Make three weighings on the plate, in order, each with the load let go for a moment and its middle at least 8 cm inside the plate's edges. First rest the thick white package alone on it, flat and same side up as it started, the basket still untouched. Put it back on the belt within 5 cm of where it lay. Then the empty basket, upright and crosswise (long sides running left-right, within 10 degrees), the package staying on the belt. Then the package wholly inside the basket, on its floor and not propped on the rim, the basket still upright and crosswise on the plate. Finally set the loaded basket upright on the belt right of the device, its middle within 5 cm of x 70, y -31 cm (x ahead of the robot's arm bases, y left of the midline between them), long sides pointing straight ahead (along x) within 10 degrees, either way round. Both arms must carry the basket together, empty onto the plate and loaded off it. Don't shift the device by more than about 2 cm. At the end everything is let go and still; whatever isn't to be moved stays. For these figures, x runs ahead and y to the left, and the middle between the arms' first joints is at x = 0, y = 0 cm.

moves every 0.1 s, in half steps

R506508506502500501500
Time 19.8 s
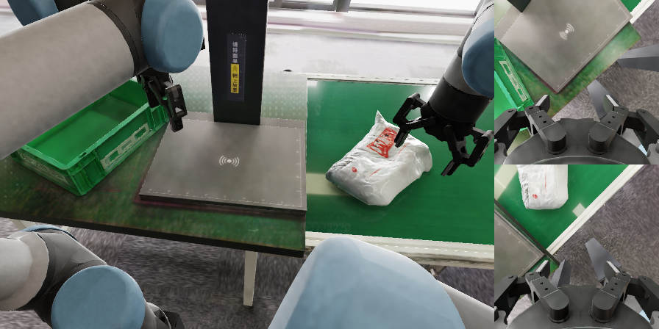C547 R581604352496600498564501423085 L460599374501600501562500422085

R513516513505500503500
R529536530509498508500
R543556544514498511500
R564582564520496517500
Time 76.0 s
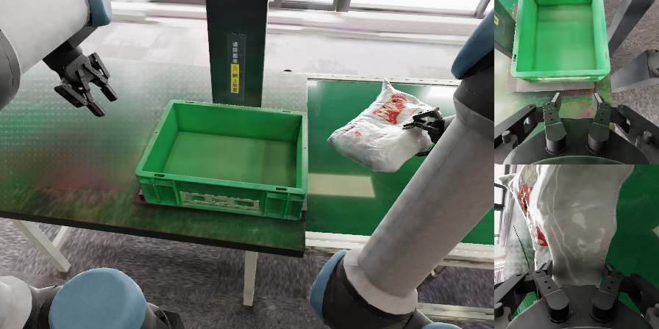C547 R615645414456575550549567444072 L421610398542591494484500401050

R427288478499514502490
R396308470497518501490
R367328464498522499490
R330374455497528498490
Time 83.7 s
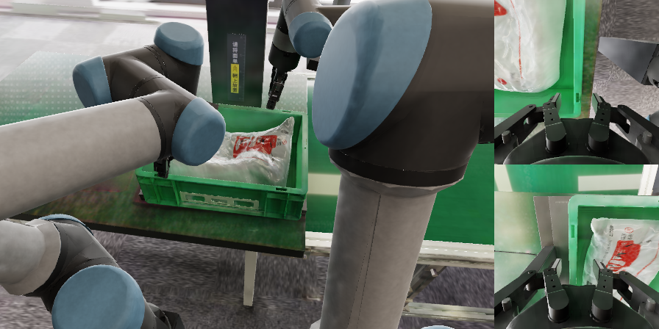C547 R519628431484599503487501401050 L456629370477597503488500401050

R512512515 L504502498
R505506508
R502504504
hold
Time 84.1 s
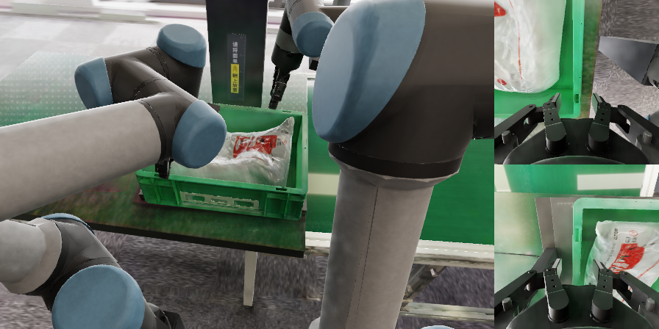C547 R520629432483598503487500401050 L457629370476597503488500401050

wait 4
R501510498 L498512499
R503522499 L498522499
R506548499 L498550499
R507574500 L498572499
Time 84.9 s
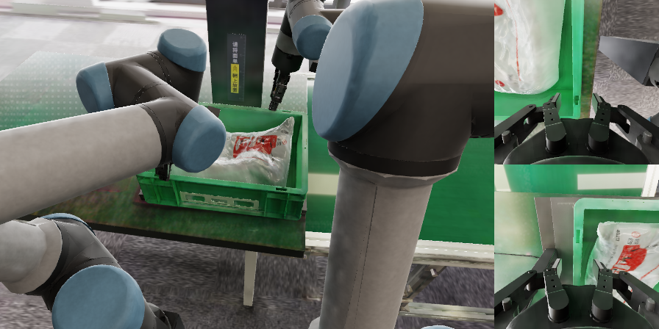C547 R520630433483598503487500401050 L456630370476597503487500401050

R507584500 L498582499
R506588499 L498586499
R504574498498500499478 L498572499500500500478
R502560497498500499478 L498558499500500500478
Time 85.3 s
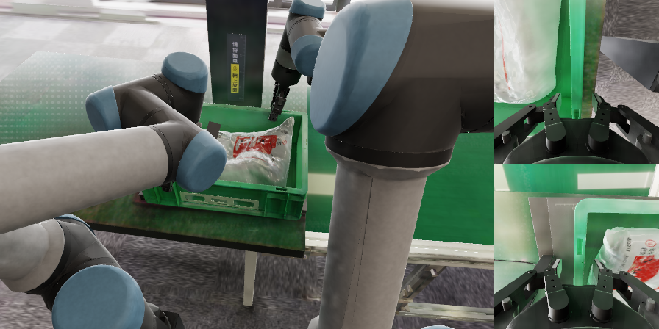C547 R521641433483598503487500401050 L456641370476597503487500401050

R502540497498500499469 L499538502500500500469
R502524497500500500469 L499522502500500500469
R499514497500500500473 L499510502500500500474
R499506497500500500485 L499502502500500500485
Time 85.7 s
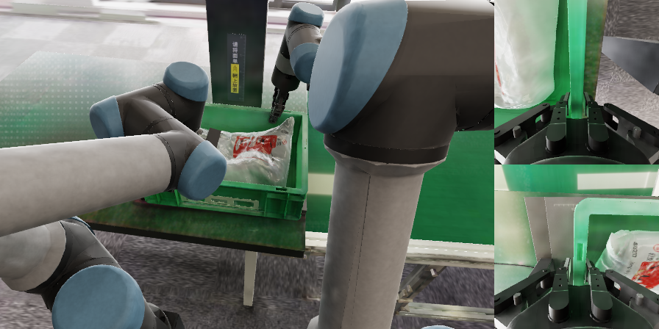C547 R521644433483598502487500401021 L456644370476597503487500401020

R499502497500500500485 L500498500500500500486
R499500497500500500488 L500496500500500500488
R501492498500500500484 L498488499500500500484
R501484498500500500485 L498482499500500500484
